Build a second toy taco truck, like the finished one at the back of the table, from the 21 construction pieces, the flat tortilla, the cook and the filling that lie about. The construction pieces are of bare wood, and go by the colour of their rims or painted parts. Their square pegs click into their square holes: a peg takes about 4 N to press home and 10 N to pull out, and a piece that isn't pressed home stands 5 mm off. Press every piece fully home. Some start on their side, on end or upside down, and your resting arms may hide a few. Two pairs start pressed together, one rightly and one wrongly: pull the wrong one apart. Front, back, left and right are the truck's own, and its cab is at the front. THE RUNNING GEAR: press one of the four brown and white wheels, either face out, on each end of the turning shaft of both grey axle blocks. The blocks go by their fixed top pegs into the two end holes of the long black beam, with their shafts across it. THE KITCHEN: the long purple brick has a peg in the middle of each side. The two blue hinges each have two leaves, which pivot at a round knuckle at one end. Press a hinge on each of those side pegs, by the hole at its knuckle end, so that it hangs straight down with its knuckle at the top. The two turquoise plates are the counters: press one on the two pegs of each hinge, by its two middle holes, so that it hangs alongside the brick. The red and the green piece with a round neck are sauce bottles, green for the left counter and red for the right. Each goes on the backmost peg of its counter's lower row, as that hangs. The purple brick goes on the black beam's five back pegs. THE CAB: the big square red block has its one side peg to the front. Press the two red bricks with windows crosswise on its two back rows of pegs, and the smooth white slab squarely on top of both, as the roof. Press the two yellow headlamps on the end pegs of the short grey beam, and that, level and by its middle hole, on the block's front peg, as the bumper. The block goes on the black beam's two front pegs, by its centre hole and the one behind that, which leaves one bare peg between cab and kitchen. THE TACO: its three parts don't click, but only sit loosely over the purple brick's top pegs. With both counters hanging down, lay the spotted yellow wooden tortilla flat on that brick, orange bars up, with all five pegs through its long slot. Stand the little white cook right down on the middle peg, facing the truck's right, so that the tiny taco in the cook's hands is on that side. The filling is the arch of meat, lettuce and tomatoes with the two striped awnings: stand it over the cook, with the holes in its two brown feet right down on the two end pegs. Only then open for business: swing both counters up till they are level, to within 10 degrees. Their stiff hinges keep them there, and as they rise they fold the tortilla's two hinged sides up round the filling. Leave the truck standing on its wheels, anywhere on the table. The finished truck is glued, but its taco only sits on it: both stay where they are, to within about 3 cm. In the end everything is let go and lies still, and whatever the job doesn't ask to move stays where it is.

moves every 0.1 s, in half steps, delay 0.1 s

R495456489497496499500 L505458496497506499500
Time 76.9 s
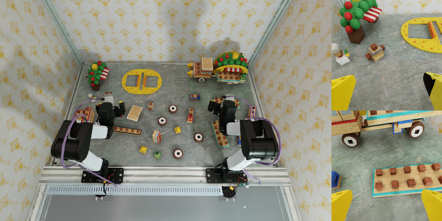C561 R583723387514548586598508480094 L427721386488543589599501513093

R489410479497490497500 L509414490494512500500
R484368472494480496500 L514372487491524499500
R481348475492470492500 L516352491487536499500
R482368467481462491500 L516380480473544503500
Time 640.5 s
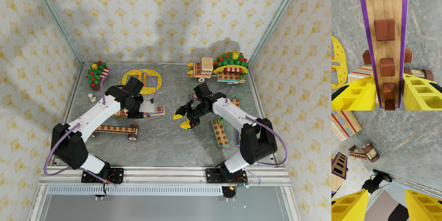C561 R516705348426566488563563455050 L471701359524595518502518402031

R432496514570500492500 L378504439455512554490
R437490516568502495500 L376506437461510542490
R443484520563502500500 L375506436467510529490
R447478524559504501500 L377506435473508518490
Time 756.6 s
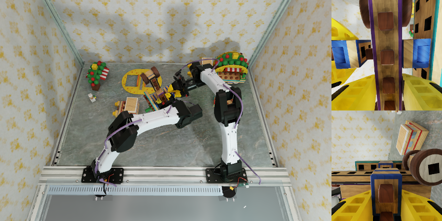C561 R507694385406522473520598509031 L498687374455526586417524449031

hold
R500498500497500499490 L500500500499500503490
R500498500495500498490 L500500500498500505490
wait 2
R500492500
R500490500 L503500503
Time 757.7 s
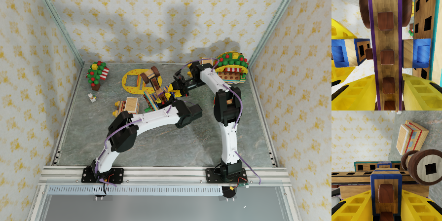C561 R506693386406522473521598508031 L497686374455526585417523449031

L503506501
L501508502
L501508502
L501508502
L501508502
L501508502
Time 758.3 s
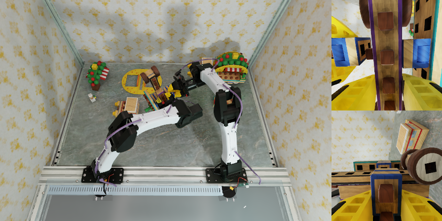C561 R507693385406522473521598507031 L498686374455526585417523449031

L501506502
hold
hold
hold
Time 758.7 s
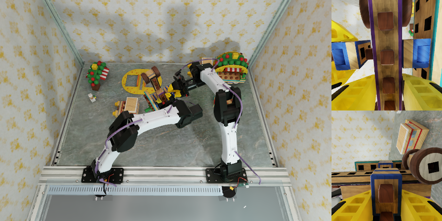C561 R507693385406522473521598507031 L498687374455526585417522449031

hold
R491502493500498500490
R481502486500494500490
R484502487
R485502489
R486502488 L504498500503502497490
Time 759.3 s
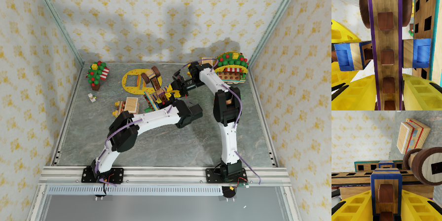C561 R505693385407522472521598507031 L498687374455526585417522449031

R485502485500496500490 L510494502505502491490
R481504482500494500490 L512492503508502488490
R478504479500492500490 L517490504512500482490
R474504474498492501490 L522486506517500478490
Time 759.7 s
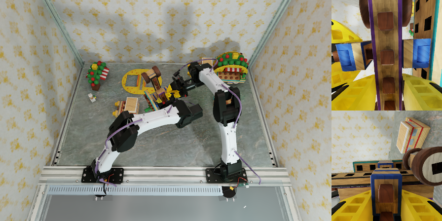C561 R505694384407522471522597506031 L498687374455526585416521449031

R472506470496490500490 L525482507520500474490
R472506470496490500490 L525482507518500475490
R472506470496490500490 L524482505518500475490
R472506470496490500490 L524482505518500475490
R472506470496492500490 L524482505518500475490
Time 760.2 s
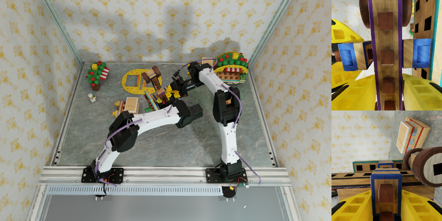C561 R505694384407523471521597507031 L498687374455526585416521449031

R476504473496492500490 L524482505518500475490
R483502479496494500490 L520484507517500478490
R487502484498496501490 L515488505514500481490
R491500489 L510490504510500487490
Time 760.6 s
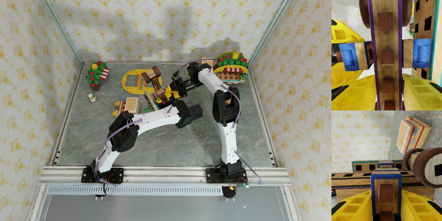C561 R504694384407523470521597508031 L498687374455526585416520449031

R494500492498498501490 L507494501507500491490
R495498493 L505494502507500491490
R495498493 L507494501507500491490
R495498493 L508494503508500488490
R495498493 L508494503508500488490
R495500493 L508494503508500488490
R495498493 L508494503508500488490
R495498493 L507494501507500491490
R495498493 L507494501507500491490
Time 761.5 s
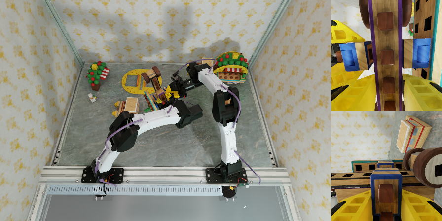C561 R504694384407523470521597508031 L498687374455526585416520449031

R497496493 L508492503507500491490
R497496493 L508492503507500491490
R497496493 L507492501507500491490
R497496493 L507492501507500491490
R497496493 L507492501507500491490
R497496493 L507492501507500491490
R490498487496502506490 L512488503511500485490
R485500480496506510490 L519484505515500479490
R481498475497504508490 L527478508519500473490
R477486477503498503490 L533464512528500469490
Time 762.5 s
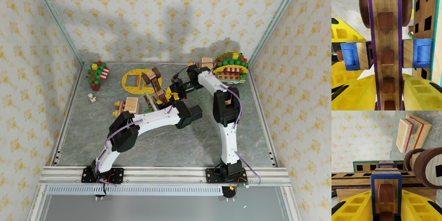C561 R504697382406519471519598503031 L498689373455529584416519449031

R470480480505494502490 L534452518535498465490
R467482473503492501490 L540450518537498460490
R464484465503490501490 L547444519541498454490
R461486460500488500490 L553440519545500448490
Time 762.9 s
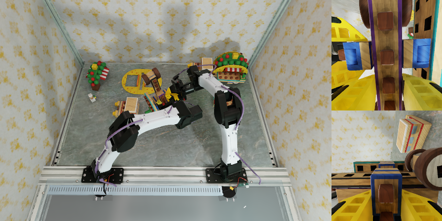C561 R504697382406518472518598502031 L498690373455530584416519449031

R461486460500486500490 L555440518544500449490
R461486460500482500490 L555440518544500449490
R463486459499486498490 L553440517544500449490
R464492457497490497490 L554446514540500451490
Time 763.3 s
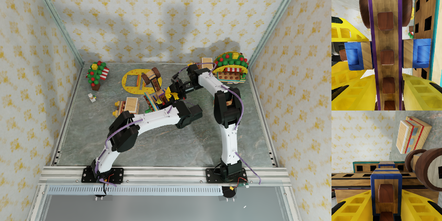C561 R503696383406520472519598506031 L498689374455527585417521449031

R465496452493494499490 L554450510537502449490
R465494452494496502490 L555448512538502451490
R465490454493494505490 L553444512541500452490
R465486458492490508490 L554440514542500450490
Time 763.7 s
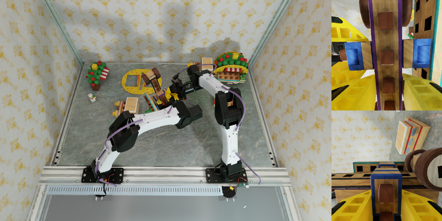C561 R503697383406520474519598504031 L498690374455529585417520449031

R463486459492484506490 L553440517542500450490
R461486460493480505490 L553440517542500450490
R467484464494486502490 L545446514536500457490
R475488467494492502490 L539456510527500462490
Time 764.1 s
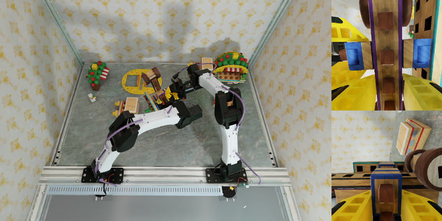C561 R503696383406520473519598506031 L498689374455527585417521449031

R483490470494496502490 L535464505524502468490
R487486475 L529466503521502474490
R487482479500496504490 L526462504523500477490
R490480482502498504490 L521466504520500481490
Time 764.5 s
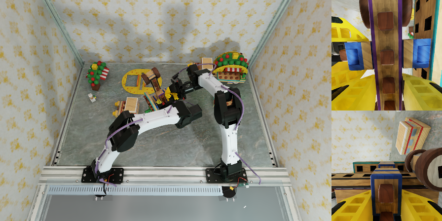C561 R503697383406519473519598505031 L498690374455528585417520449031

R495478487 L516468502516500487490
R495478487 L516468502516500487490
R499478492504500505490 L512472502513500490490
R502476495506502504490 L506474500511500495490
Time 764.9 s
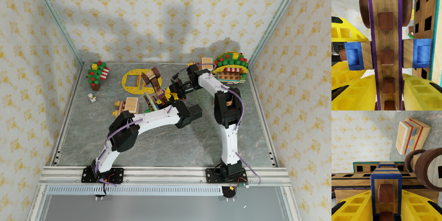C561 R503697383406519473519598505031 L498690374455528585417520449031

R502476495506500504490 L506474500511500495490
R502476495506500504490 L506474500510500493490
R502476495506500504490 L506474500510500493490
R502476495505500502490 L506474500510500493490
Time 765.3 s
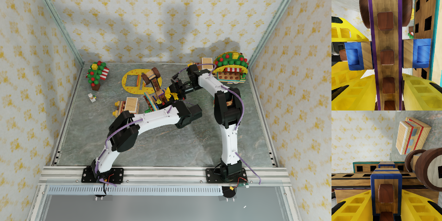C561 R503697383406519473519598505031 L498690374455528585417520449031

R502476495505500502490 L506474500510500493490
R502476495505500502490 L506474500510500493490
R502476495 L506474500510500493490
R502478495 L507476501510500493490
R503482497 L507478501508500494490
R501488497 L505484502508500494490
R501492497 L506490504506500493490
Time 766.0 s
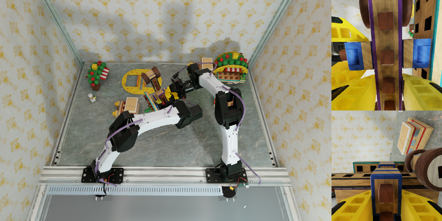C561 R503695383406519473518598507031 L498688374455526585416521449031

R501494497 L506490504506500493490
R501494497 L506490504506500493490
R501494497 L506490504506500493490
R501494497 L506490504506500493490
R501494497 L506490504506500493490
R501494497 L506490504506500493490
R501494497 L506490504506500493490
R501494497 L506490504506500493490
R501494497 L506490504506500493490
R500498500 L506490504506500493490
R500502500 L506490504506500493490
R500500500500500500520 L506490504506500493490
R500500500500500500520 L506490504506500493490
R500500500500500500518 L506490504506500493490
R506506508 L500496500
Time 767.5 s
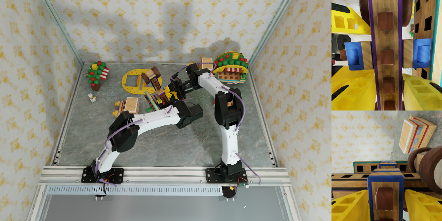C561 R502694382406519472518598506049 L499687374455526586417524450031

R506506508 L500496500
R506506508 L500496500
R518504512 L500496500
R532500515 L500496500
R551498522
R566506528 L496504502
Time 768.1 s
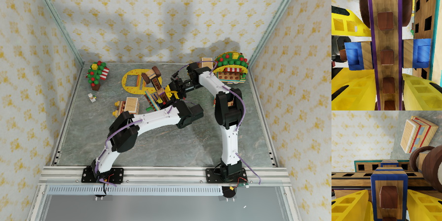C561 R503691382406520472518598509050 L499685374456523587417527451031

R580532529482514493540 L493512499491500504490
R587546526470526486540 L490516496486500508490
R595552529465536480521 L484516494485500511490
R597542535471540478500 L484516494486500513490
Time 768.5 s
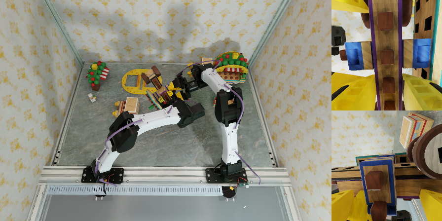C561 R510693381406519472521598497089 L501685375457522587419533452031

R594526547481540475500 L484514494488500512490
R593528550482540473500 L487510495490500513490
R594540552479542472500 L489508494492500512490
R596548548476542469500 L491506495495502509490
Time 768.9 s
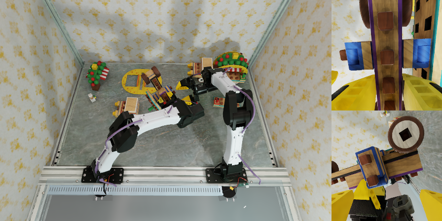C561 R520694381404523483527593476090 L500686375457525587418530451031

R598550547476542469500 L495504498496500506490
R598546547478542468500
R599546545475544467500 L501496502
R601546544475544467500 L503494503
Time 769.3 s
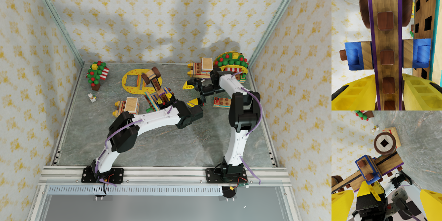C561 R529698383405532492532584455090 L499687374456526586417524450031

R603546543474544465500 L503494503
R605548543474544465500 L505494502
R606548540473544466500 L505496502
R608548535473544466500 L503496501
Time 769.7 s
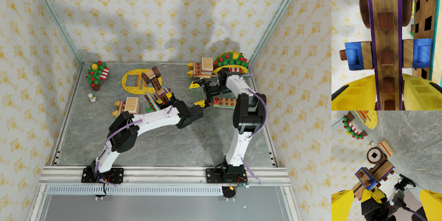C561 R539701385409542501532571437090 L499686374456526586417525450031

R609548532470544465500
R610548529468546466500
R611546527465546465500
R612544524465546465500
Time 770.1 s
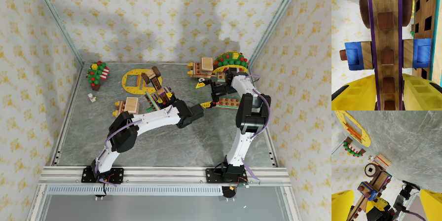C561 R549705387415553507528556422090 L499686374456526586417525450031

R614542523465546465500
R616538527465546465500
R618538526465546465500
R619544524461546464500
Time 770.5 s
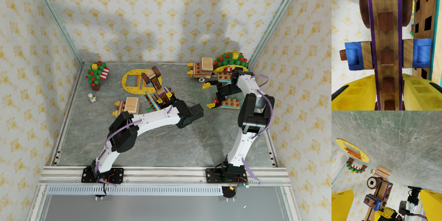C561 R558708388424564511520540410090 L499686374456526586417526450031

R619554519457546466500
R620562517456546467500
R623570513453548466500
R624570511451548466500
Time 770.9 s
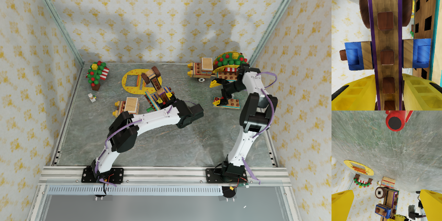C561 R568708390433574512509524403090 L499686374456526586417526450031

R632570509454546467500
R642572507456544469500
R620566501465534474500
R623566498474524480500
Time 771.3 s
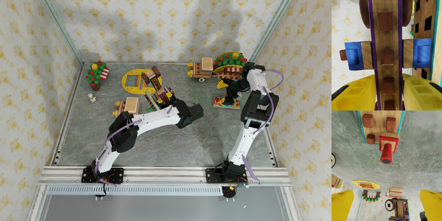C561 R580712393443581510494508400090 L499686374456526586417526450031

R625566497480516484500
R634568500486514487500
R620566495487510486500
R606562490488506488500
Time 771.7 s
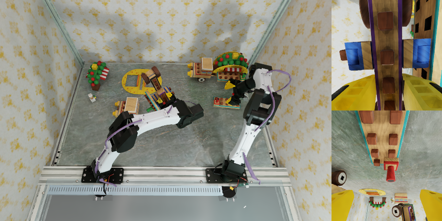C561 R591716394446583509488503401090 L499686374456526586417526450031

R595556493489504489500
R593554493491504489500
R593556489489506489500
R589556484487506490500
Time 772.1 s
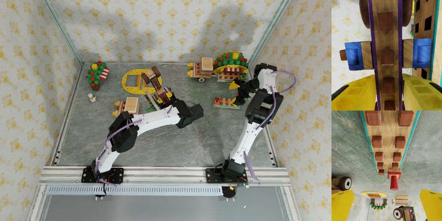C561 R597718396446584509488503401090 L499686374456526586417526450031

R583554485489506489500
R577554483489506489500
R575554481487506490500
R576554485487506490500
